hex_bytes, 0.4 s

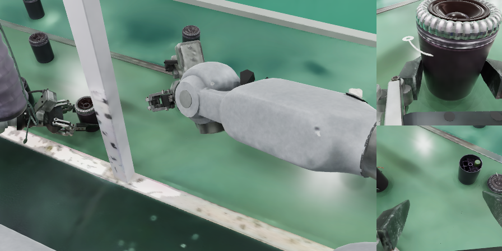R -34 591 593, -23 70 67, 95 0 32, 87. L -267 746 667, 89 34 29, 31 0 -95, 61. Camera 790, 0 76 65, 100 0 0

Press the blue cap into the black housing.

8077FD7FC7FF8067FA0007887FC8238057F77F4000
